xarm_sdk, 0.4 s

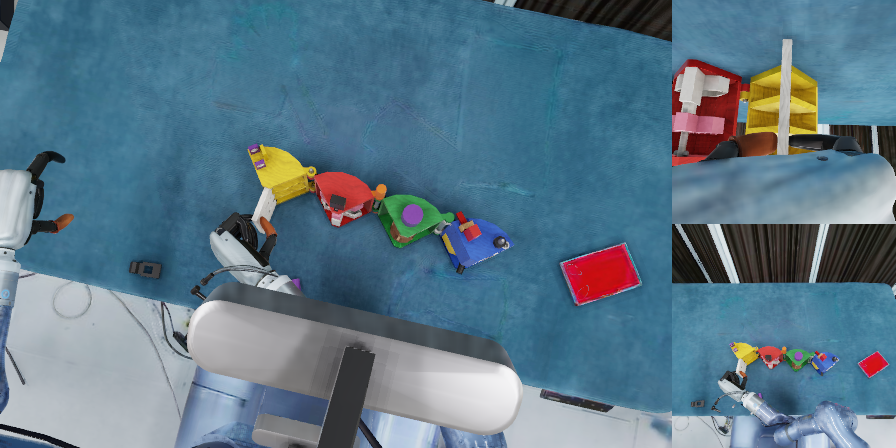R 381 170 102, 85 -10 -51, 9 99 -4, 8, tips 4 104 103, -8 114 130, -13 79 74, -29 85 66, -47 88 59. L 332 441 225, 46 -38 -80, 89 23 40, 77, tips 1 85 130, 13 154 135, 23 76 92, 36 81 76, 55 87 71. Camera 216 -5 1103, 18 4 -98, 23 -97 0
right.set_servo_cartesian([381.3, 169.7, 102.3, -175.3, 59.3, 178.6])
right.set_gripper_position(66)
right.move_thumb(4.1, 104.1, 102.5)
right.move_index(-7.5, 114.2, 130.1)
right.move_middle(-12.9, 78.7, 73.8)
right.move_ring(-28.9, 84.6, 65.7)
right.move_little(-46.6, 87.7, 59.0)
left.set_servo_cartesian([332.5, 440.6, 225.0, 153.6, 26.3, 92.3])
left.set_gripper_position(620)
left.move_thumb(1.1, 85.5, 129.6)
left.move_index(12.9, 153.9, 135.3)
left.move_middle(22.9, 76.0, 91.6)
left.move_ring(36.4, 81.4, 75.6)
left.move_little(54.8, 87.2, 71.4)

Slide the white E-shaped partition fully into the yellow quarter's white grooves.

right.set_servo_cartesian([393.2, 167.5, 103.6, -174.9, 59.5, 178.9])
right.set_gripper_position(0)
right.move_thumb(4.1, 104.0, 102.6)
right.move_index(-7.5, 114.0, 130.1)
right.move_little(-46.6, 87.7, 58.8)
left.set_servo_cartesian([332.5, 440.4, 225.1, 153.6, 26.3, 92.3])
left.set_gripper_position(680)
left.move_index(13.0, 153.7, 135.3)
left.move_middle(22.8, 76.0, 91.5)
